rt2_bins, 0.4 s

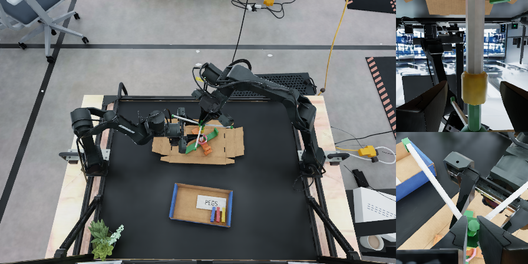R 129 7 206, -49 54 -68, 75 66 -1, 9. L 127 16 139, 7 -99 -14, 100 7 1, 48. Camera -294 19 1025, 42 0 -91, 1 -100 0

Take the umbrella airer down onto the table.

0 128 128 128 128 128 128 255 129 123 127 128 128 128 117
